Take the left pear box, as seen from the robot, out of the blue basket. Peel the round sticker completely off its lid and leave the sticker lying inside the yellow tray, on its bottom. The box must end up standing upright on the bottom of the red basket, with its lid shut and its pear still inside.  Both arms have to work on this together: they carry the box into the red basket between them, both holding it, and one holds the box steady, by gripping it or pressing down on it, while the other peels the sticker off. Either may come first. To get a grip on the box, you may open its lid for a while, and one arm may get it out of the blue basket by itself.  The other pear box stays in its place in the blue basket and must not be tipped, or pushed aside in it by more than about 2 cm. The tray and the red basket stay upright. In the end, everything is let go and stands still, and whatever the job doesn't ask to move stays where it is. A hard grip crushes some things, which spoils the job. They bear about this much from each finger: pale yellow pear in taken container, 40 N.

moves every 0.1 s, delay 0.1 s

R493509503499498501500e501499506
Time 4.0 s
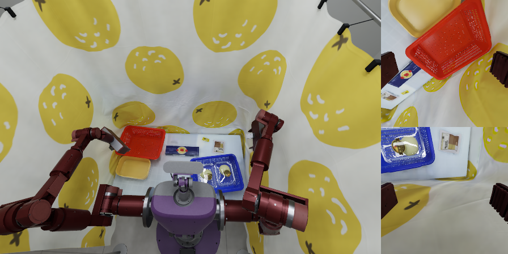C557 R585725373494596528504472596092e548635274 L395737371501595530427481565092e387631263

R476533509497493505500e504498523
R454563511494487510500e507498545
R437587506492485515500e509501563
R427599494490487518500e511507574
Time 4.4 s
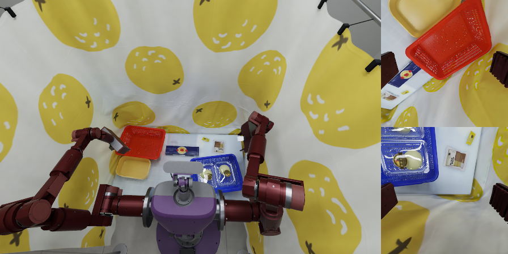C557 R570745376480596521493478597092e550636286 L395737371501595530427481565092e387631263

R426600479489491518500e512514578
R433588470490495516500e511521573
R446575463490497513500e510525566
R460555466492500509500e509523551
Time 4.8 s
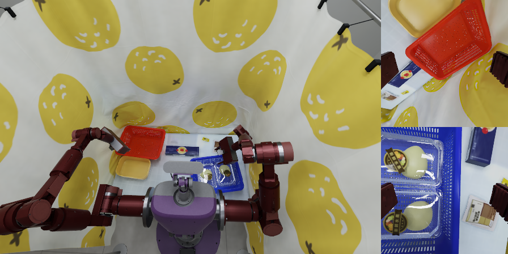C557 R540784367454589504485488598092e555641315 L395737371501595530427481565092e387631263

R478532478495501505500e506515530
R493512492e503506512
hold
R502499502
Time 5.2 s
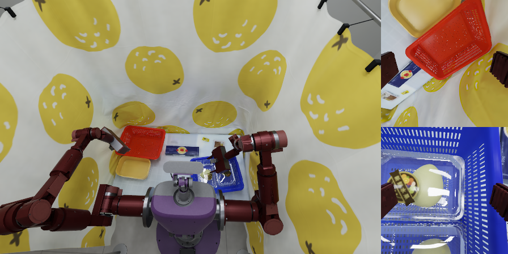C557 R530796359447585498485493599092e558647328 L395737371501595530427481565092e387631263

R502499502
R502500502
R501500502
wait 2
L501501500e500499502
L503505500498500502500e502498508
L507510500495501505500e505496518
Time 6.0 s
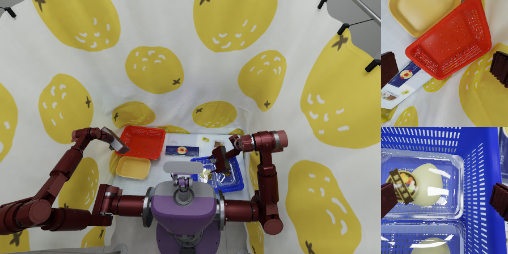C557 R530796359448585498486493599092e558647328 L395738371501596529427481565092e388630265

L510515500493502507500e507494526
L514519500492502508500e508494534
L517523500491503509500e510495541
L521527501490504511500e512496549
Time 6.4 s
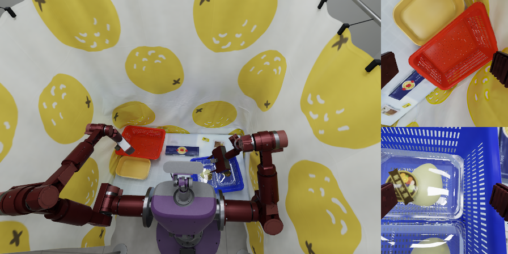C557 R530796359448585498486493599092e558647328 L400744371491598520430480569092e391628276

L525530501490504511500e513499554
L531532501491506511500e513503558
L536535500492507510500e513507563
L542537500493508509500e514513565
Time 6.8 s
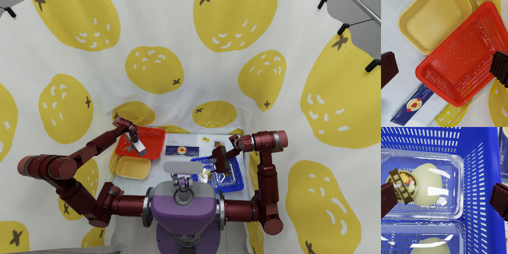C557 R530796359448585498486493599092e558647328 L412757371476597509438478575092e397629299

L547538499495508507500e514518566
L555539497496508504500e514525568
L559538494497507501500e513530565
L566538491498507498500e513536565
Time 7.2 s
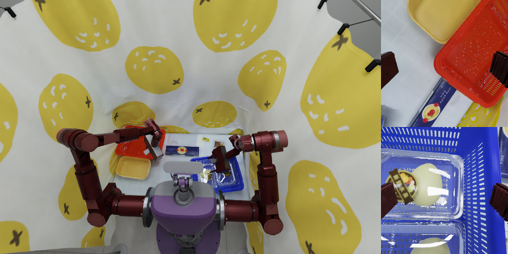C557 R530796359448585498486493599092e558647328 L433772370468594506448477583092e404637326

L571535488498505495500e512541561
L573529485498503492500e511545556
L574526482499501490500e510548551
L571520482499499488500e510549544
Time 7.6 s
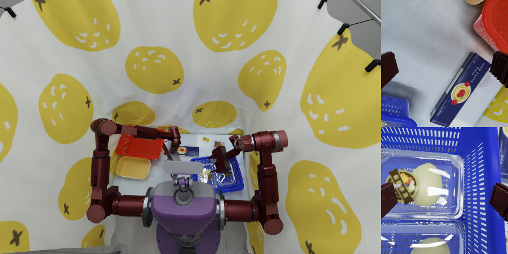C557 R530796359448585498486493599092e558647328 L463785364477597506451482585092e410655350

L568514481498497487500e508549538
L565510482497494487500e508550534
L559505484496493487500e507547528
L550502487496493489500e506542522
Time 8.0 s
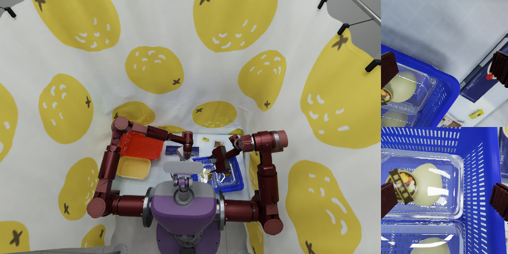C557 R530796359448585498486493599092e558647328 L494790355497600502441497581092e414677367

L541500490497493491500e505536516
L533499492497494492500e504530512
L523498495497495494500e502522508
L513499497498497497500e501512505
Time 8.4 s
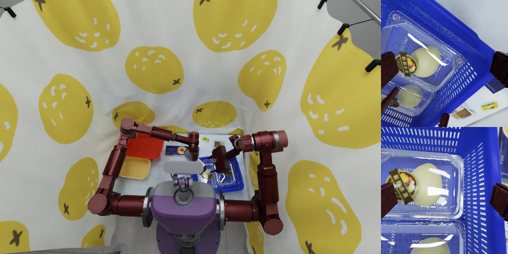C557 R530796359448585498486493599092e558647328 L508790352508600498435507575092e416689372

L505500499e501505502
hold
hold
hold
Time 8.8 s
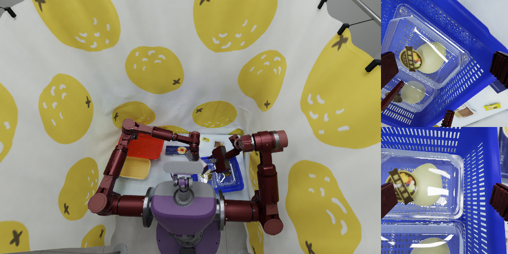C557 R530796359448585498486493599092e558647328 L510790351510599497434509574092e418692373

hold
L506504499502500499500e506501499
L520514497507501498500e521503497
L536523493512502496500e538506493
L546525487514504493500e545508489
L544520484511505493500e541508488
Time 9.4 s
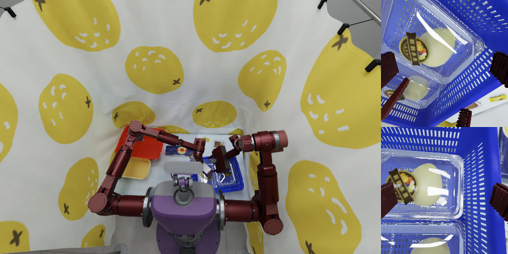C557 R530796359448585498486493599092e558647328 L521796350515598509434503575092e427693371

L531512486507504495500e528505491
L512504492503502498500e511502496
L502501498
hold
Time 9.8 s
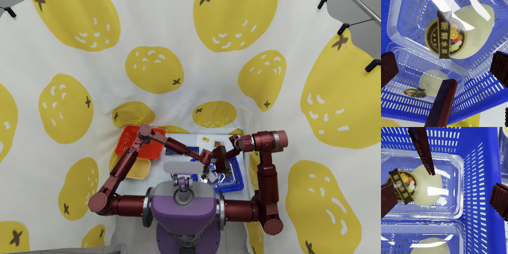C557 R530796359448585498486493599092e558647328 L531800344522596516438501579092e437695368

hold
hold
R499505501500500500460 L500503500500500500474
R497509501500500500460 L500505500500500500474
R497510501499500500460 L500506501500500499491e504483492
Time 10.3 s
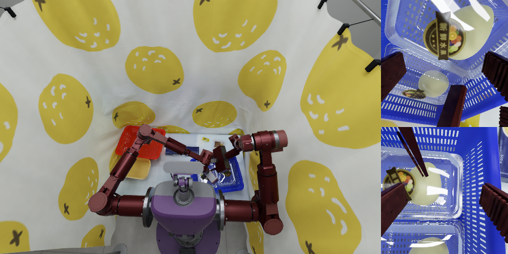C557 R530797360448585499486493599064e558648329 L531801344522596517438500579072e438695367

R498509501499500500460e519503514 L500506501e506477489
R498508501500500500460e523501513 L500503502
R497507501500500500474 L500504501
R498507501 L500504500e507484489
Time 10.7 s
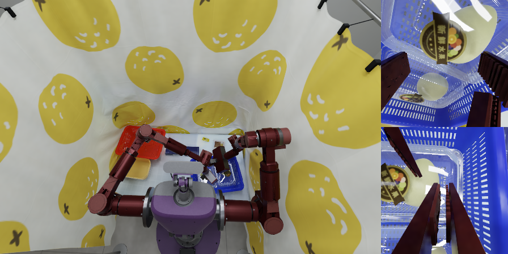C557 R530800361448585499486493599002e564649334 L531804345522596517438501579068e439690365

R498506501 L500503500e509478486
R498506500e512503508 L500502502
R499505500e514502508 L500503501
R499504501 L500503500e506488491
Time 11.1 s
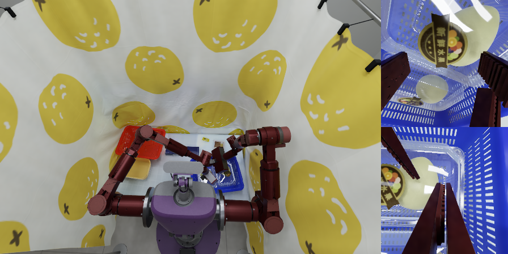C557 R529803361448586499486493599000e565651336 L531805345522596516438501578068e441685361

R499504501 L500502500500501500500e506486489
R499504501 L500501501
R499503500
R499502500 L500501500
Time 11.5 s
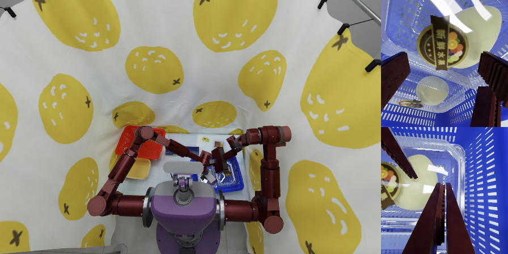C557 R529805362448586498486493599000e567652338 L531806345523596516439501579068e443682359

R499502500e508501504 L500502501e503494495
R499503500e509502505 Le504493494
R499502500
R499502500 L500501500
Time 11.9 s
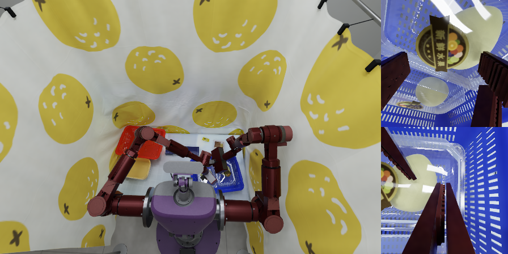C557 R528806362448586499486493599000e569653340 L531807345523596516439501579068e444680357

R500502500 L500503500
R500502500 L500503500
R500502500 L500503500
R500503500 L500502500
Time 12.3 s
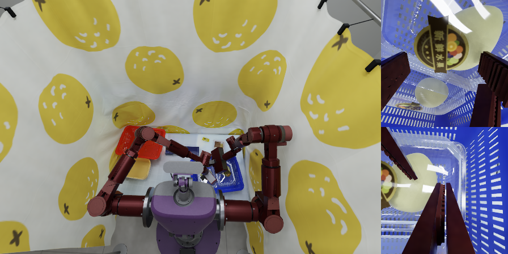C557 R529807362448586498486493599000e569653340 L530807345522596516439501579068e444680357

R500503500 L500502500
R500502500 L500503500
R499502500 L500503500
Le503497497
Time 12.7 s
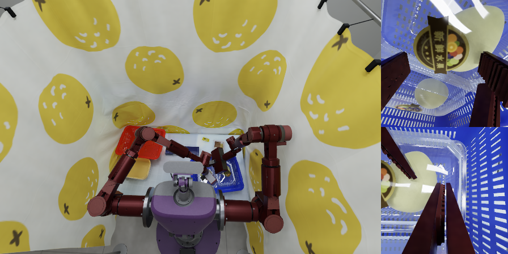C557 R529808362448586498486493599000e570654341 L530808345522596516439501579068e444681357

Le502497497
hold
hold
hold
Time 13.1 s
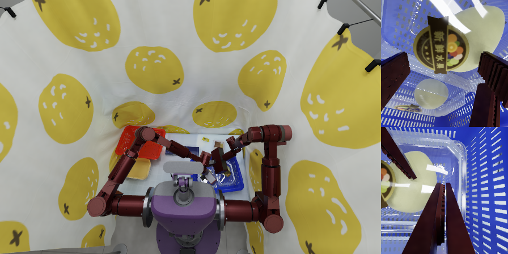C557 R529808362448586498486493599000e570654341 L530808345522596517439501579068e445680356

R500500500500500500506 L501500499500500500495
L501500498500500501495
L501500499500500501492
L501500499500500500492
L501500499500500499492
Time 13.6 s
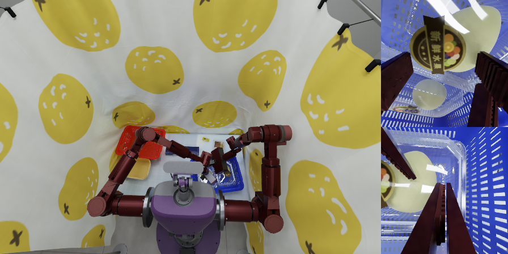C557 R529808362448586498486493599000e570654341 L530808345521596517439499579061e445680356

L501500499500500499492
L501501499500500500492
L501501500500500500492
L500500500500500500492
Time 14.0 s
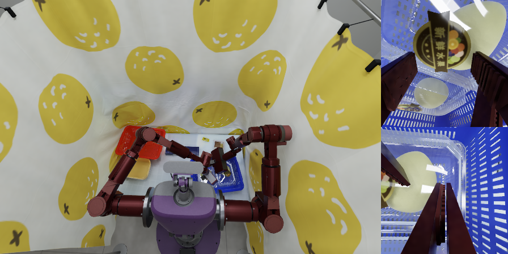C557 R528808362448585498486493599000e570654341 L531808345522596517439500579052e446680356

L500500500500500500492
L499500500500500500492
L499500500500500500495
L500500500500500500495
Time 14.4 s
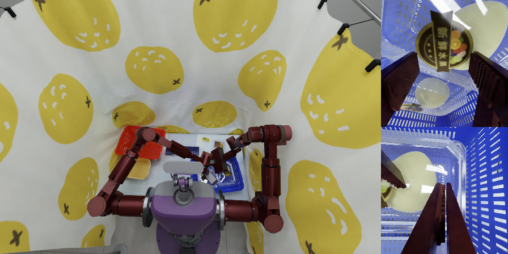C557 R528808362448585498486493599000e570654341 L531808345522596517439500579049e446680356

L500499500500500500506
L500496500
L500494500
L500491500
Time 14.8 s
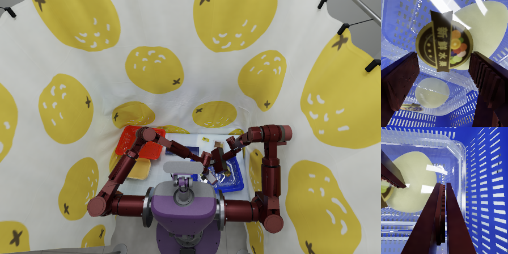C557 R528807362448585498486493599000e570654341 L531808345522596517439500579049e445680356

L500488500
L500486501
L500486501
L500486500
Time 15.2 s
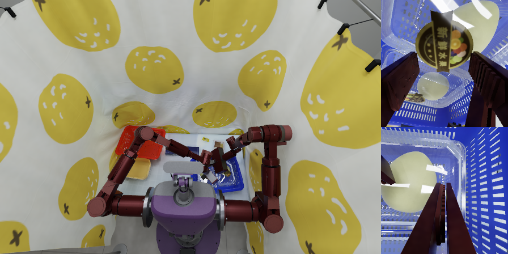C557 R528807362448585498486493599000e570654341 L531803345522596517439500579049e443678356

L500492500
R502490499504496497500 L496482502e491485495
R504480499507491493500 L492468503e483478494
R513477499508489492500 L486463508499496500500
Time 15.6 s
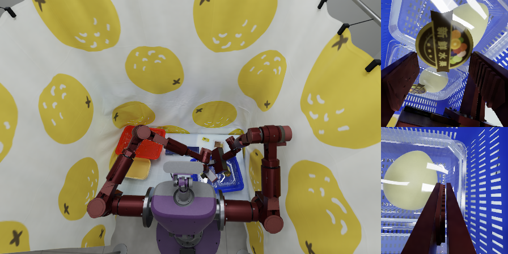C557 R529804362453588500480489597000e567650336 L530793345522596517439500579049e438673355

R521476498508489492500e496477465 L481463511498493501500
R526476497508489492500e502477464 L478464517497493501500
R529476497508490492500 L478467522497493501500
R530475496508490492500 L477471526497492502500e473482495
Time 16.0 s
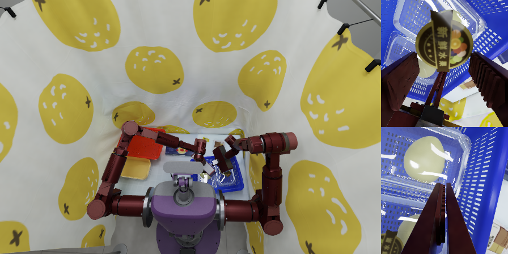C557 R538795360462593502464483592000e563642322 L522780351519597515432502574049e428666356

R530475497508489492500 L477473528497492502500e476480491
R526476497508489493500e502485462 L478474529498493501500
R524476497508490492500e503487461 L477474528498493501500
R513486499505494495500 L487485517498496500500
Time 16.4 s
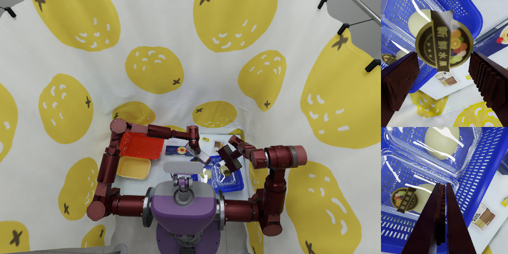C557 R550785358473596507448479583000e561635307 L513769363515598513425502566049e418661355

R503497500 L497496504e499493494
R500500500 Le503492492
hold
hold
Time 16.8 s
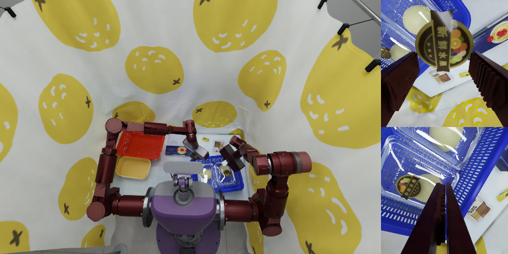C557 R553783358476597510444478580000e561634301 L511766366515598512423504564049e414659354

hold
L498502499500500501500e502498498
L490509497499501503500e501496496
L478518495497502504500e499494494
L467525493495502506500e497491492
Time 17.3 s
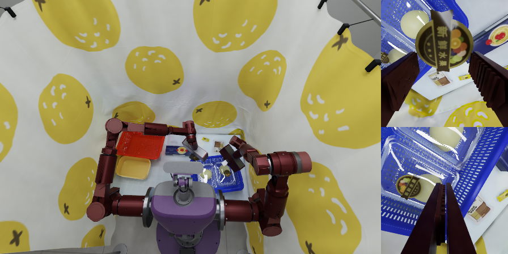C557 R553783358476597510444478580000e561634301 L508769365512599511424502565049e415658353

L457529491494502507500e496490490
L449532491493501507500e495488488
L440533491492498507500e494487486
L436530492491496506500e493486485
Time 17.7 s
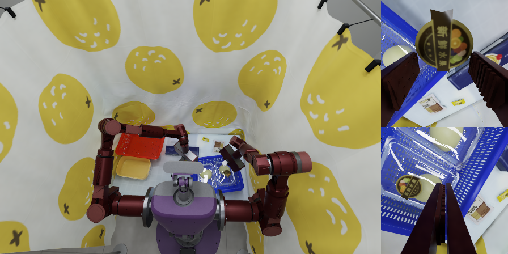C557 R553783358476597510444478580000e561634301 L488783362501600501426500567049e413654349

L431528494491493505500e492486484
L429524496493490503500e491486483
L427521497495488502500e490487483
L428516500497486501500e489487482
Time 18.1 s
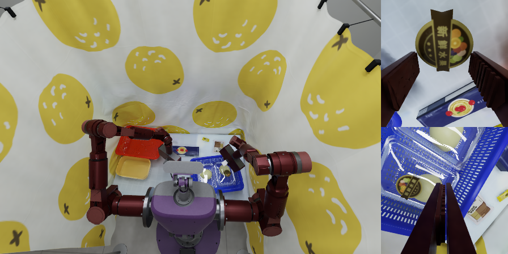C557 R553783358476597510444478580000e561634301 L454796360495599488418503557049e409648342

L430511502499484500500e488488483
L432508503501483500500e488489483
L435505503503483500500e488490484
L440502503504484500500e489491485
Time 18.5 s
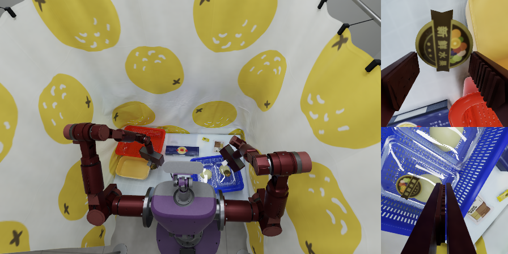C557 R553783358476597510444478580000e561634301 L428800361498599487408503540049e405644336

L443501503504484500500e489493486
L452500502504486500500e490494489
L459498501504488501500e492495490
L470498500503491501500e494496492
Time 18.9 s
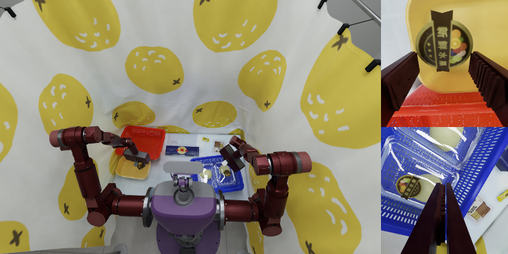C557 R553783358476597510444478580000e561634301 L405800363500600492402501520049e400641332

L484499500502495501500e496498495
L494499500e499499498
hold
hold
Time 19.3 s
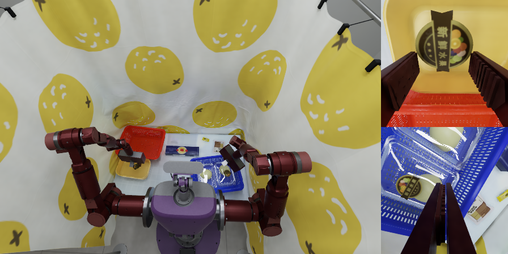C557 R553783358476597510444478580000e561634301 L399800363499600494401500513049e397641332

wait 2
L496514503501501499500e489509515
L487547505e471531546
L478571499e459552565
L481561490498499500500e467548551
L490529493e485524523
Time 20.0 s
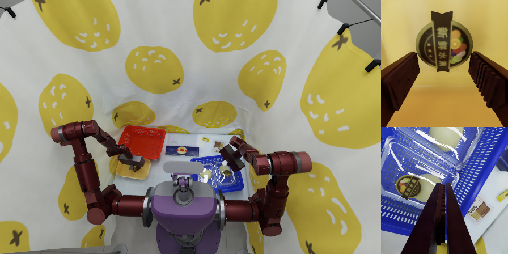C557 R553783358476597510444478580000e561634301 L392822362500600495401500514049e388653347

L499506498
hold
hold
hold
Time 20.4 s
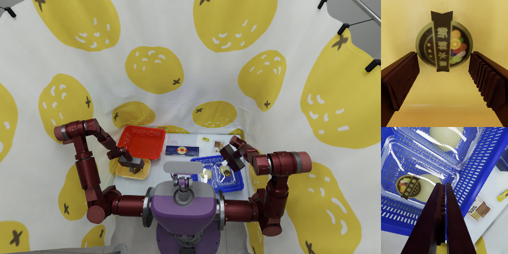C557 R553783358476597510444478580000e561634301 L392824362500600495401501513049e386657351

L499500500500499500514
L499500499499499501513
L500485500
L501470500
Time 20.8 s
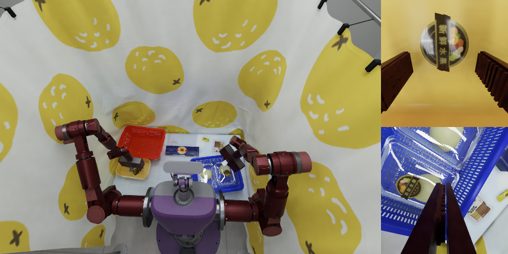C557 R553783358476597510444478580000e561634301 L392823362499600494401500513062e387656350

L507457502501500500460
L512449503501500500460e523463454
L522452505500500500460
L531456505500500500474
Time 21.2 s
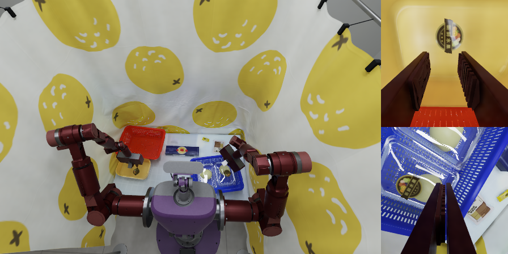C557 R553783358476597510444478580000e561634301 L396805363499600494401500513016e395643335

L538461505501500500495
L541466506
L544468506
L545469506
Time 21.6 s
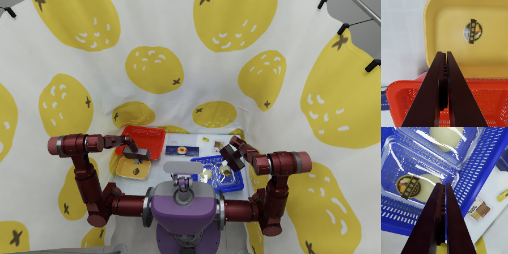C557 R552783358476597510444478580000e561634301 L412789364500600494401501513000e409636319

L525482503
L505496500
hold
hold
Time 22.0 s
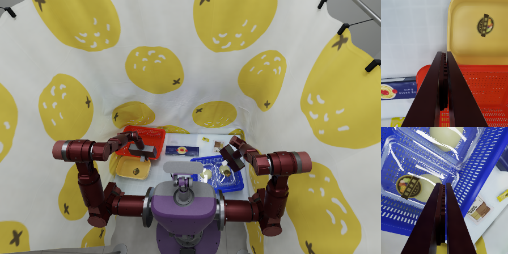C557 R552783358476597510444478580000e561634301 L422782365500600495401500513000e417634313

hold
Le502501501
L502502497498500501500e502501503
L505505493497501502500e502502506
L507507489496501502500e502503508
L509508486495501503500e502504510
L511510484494502504500e503505512
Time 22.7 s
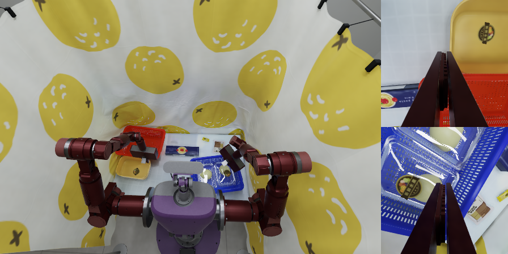C557 R552783358476597510444478580000e561634301 L424785361497599490401498513000e417635315

L511511482494502505500e503506514
L512511480494502505500e503506515
L513511479494503506500e503507517
L513512478494503507500e504509519
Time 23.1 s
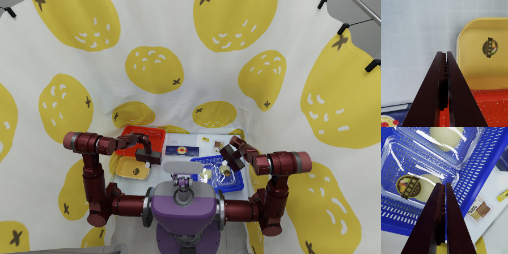C557 R552783358476597510444478580000e561634301 L429790352487597481402490517000e419638322

L514511478494504507500e504510520
L514510480495504507500e503511521
L515510482497504507500e503512521
L517509484499504506500e503513522
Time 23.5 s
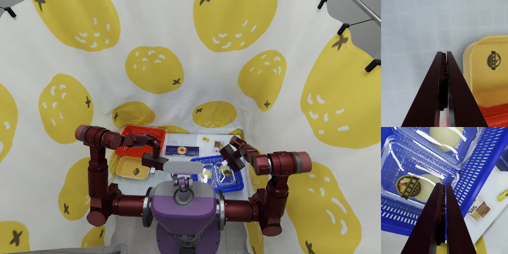C557 R552783358476597510444478580000e561634301 L434794344477594476404482522000e420642329

L518508486500504506500e503514521
L520508488501504505500e504516523
L523508491503504504500e503517523
L526507495504503503500e503518523
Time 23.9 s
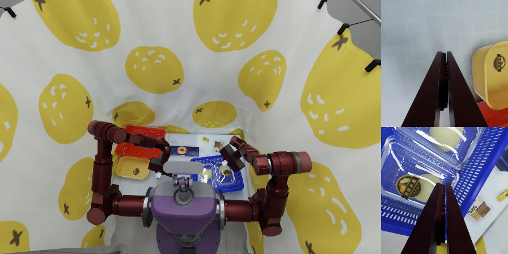C557 R552783358476597510444478580000e561634301 L442797339468593479407474526000e422648339

L529506497505502501500e503518522
L532505499507501499500e502518521
L536504500508500497500e502520521
L538503502508499496500e501520521
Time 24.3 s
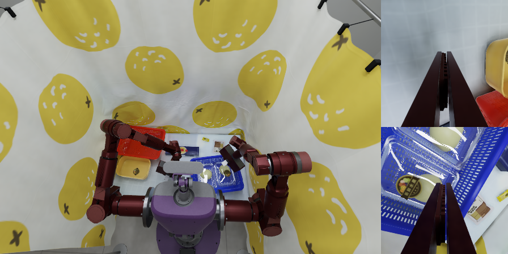C557 R552783358476597510444478580000e561634301 L455799338468594489407471524000e423656348

L540501504508498495500e502520519
L542499504508497493500e501520518
L543497505508495491500e500520517
L543495506508494491500e500520516
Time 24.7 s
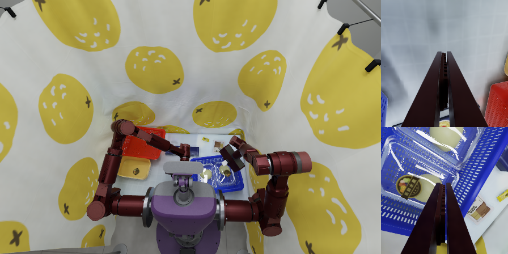C557 R552783358476597510444478580000e561634301 L473799339477597500404477516000e424664356

L542494506507494490500e501520514
L540493506506493490500e500518513
L539491507505492490500e501518512
L536490506504492490500e501516510
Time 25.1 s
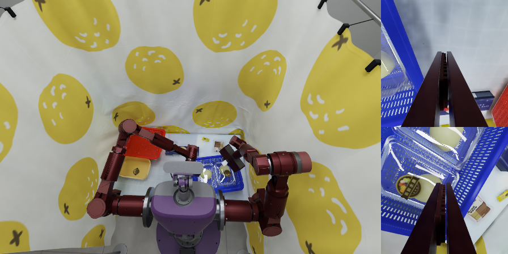C557 R552783358476597510444478580000e561634301 L491796342492599509400492503000e424672362

L531491506504493491500e501515509
L528491506503493492500e501514508
L523492505502494493500e501511506
L518493504502495494500e500509505
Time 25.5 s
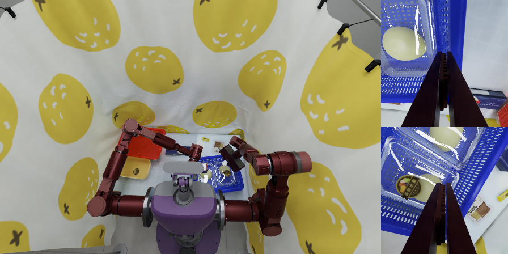C557 R552783358476597510444478580000e561634301 L504791344504599513400505492000e425678365

L513495502501497496500e500507504
L507497501e501504502
L502499500e500501500
hold
